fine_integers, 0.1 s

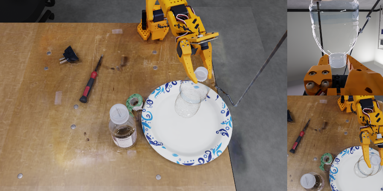R 306 82 216, 94 28 -17, -28 96 6, 24. Camera 545 -36 601, -45 0 -89, 0 100 0
30574,8236,21620,-1982,17330,2602,2389

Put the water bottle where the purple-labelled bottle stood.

30673,5519,21866,-1383,17339,2098,0
